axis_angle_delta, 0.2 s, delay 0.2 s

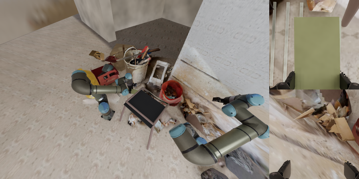R 367 -564 414, 47 1 -88, 1 100 1, 88. L 367 322 149, 7 -6 -100, -100 -4 -7, 74. Camera -297 17 1163, 56 22 -80, 36 -93 0

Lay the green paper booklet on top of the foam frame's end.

right gripper: 8.8
left position: 9.3 -8.0 4.4; rotation: -0.27 -0.91 0.31 1.6; gripper: 5.5
